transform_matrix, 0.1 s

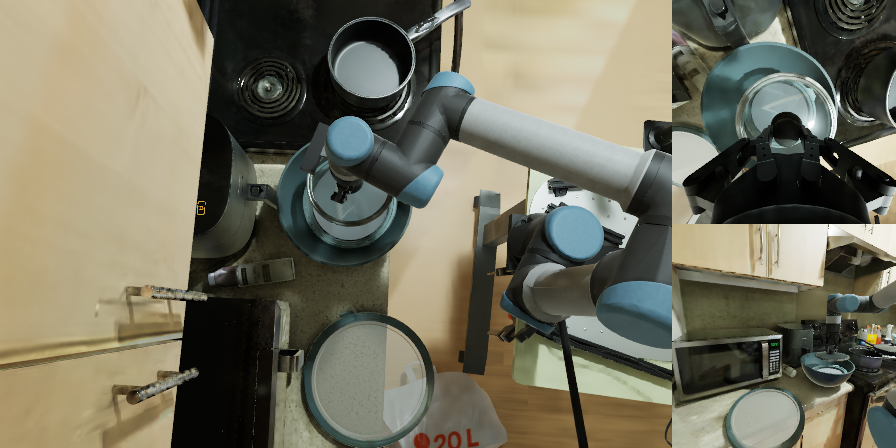R 464 -62 196, -3 -3 -100, -29 -96 4, 42. Camera 459 216 1325, 2 -16 -99, -99 -11 0
matrix: 0.957 -0.288 -0.029 0.464 -0.289 -0.957 -0.032 -0.062 -0.019 0.039 -0.999 0.196; gripper: 0.042

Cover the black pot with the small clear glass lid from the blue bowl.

matrix: 0.955 -0.298 -0.004 0.464 -0.298 -0.955 0.001 -0.079 -0.004 0.000 -1.000 0.227; gripper: 0.002
